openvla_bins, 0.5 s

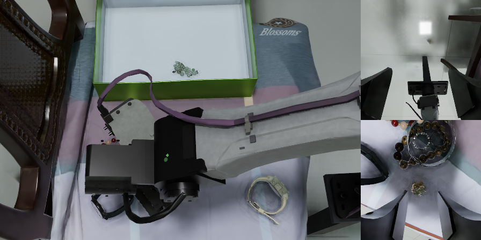R -25 107 674, -19 9 98, 79 -58 21, 44. L -501 -199 502, -1 -10 100, 100 -6 0, 87. Camera 698, 0 -36 -93

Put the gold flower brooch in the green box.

128 128 129 128 129 127 108 128 128 128 128 128 128 255
